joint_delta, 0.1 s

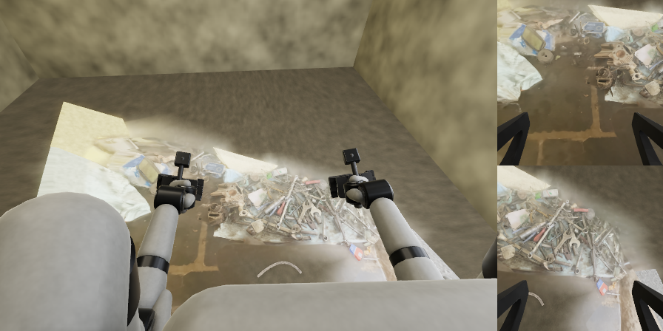R joints 5 14 0 -97 0 41 -1, 593 -274 665, 73 -11 -67, 2 -98 19, 89. L joints 6 14 0 -98 -1 40 0, 592 270 671, 75 12 -65, -3 -98 -21, 89. Torso joints 560. Base. Camera 61 59 1289, 70 -1 -71, -2 -100 -1

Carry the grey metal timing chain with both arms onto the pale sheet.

L500500500500500500500499 B510501499
